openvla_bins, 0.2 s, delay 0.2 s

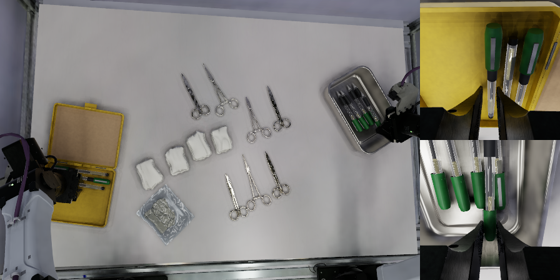R 513 -36 901, -31 -25 91, 88 -44 18, 15. L -348 119 787, -26 10 96, 16 -98 15, 15. Camera 850, 13 -10 -99

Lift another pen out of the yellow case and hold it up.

128 127 127 130 128 128 91 128 128 128 128 129 127 0
